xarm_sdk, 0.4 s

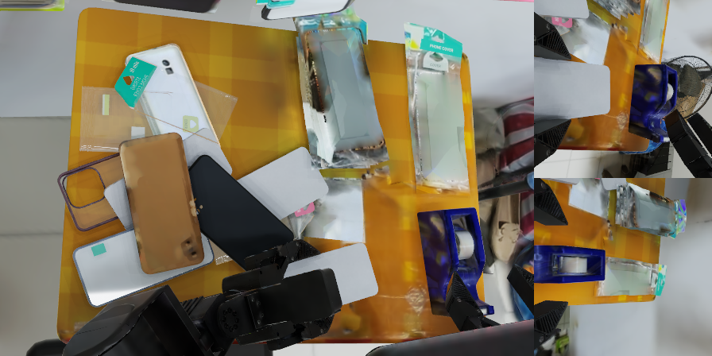R 191 -318 103, 76 5 -65, 6 -100 0, 84. L 191 -114 48, 18 -76 -62, -98 -22 -2, 68. Camera 154 194 903, 19 -27 -94, -6 -96 27
right.set_servo_cartesian([191.4, -318.4, 103.2, -179.7, -49.6, 3.0])
right.set_gripper_position(690)
left.set_servo_cartesian([190.9, -114.4, 47.9, -178.5, -51.4, -78.4])
left.set_gripper_position(565)

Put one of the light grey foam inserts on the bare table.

right.set_servo_cartesian([191.6, -318.5, 103.6, -179.7, -49.6, 3.0])
right.set_gripper_position(695)
left.set_servo_cartesian([189.0, -162.0, 43.7, -179.1, -50.5, -87.5])
left.set_gripper_position(508)
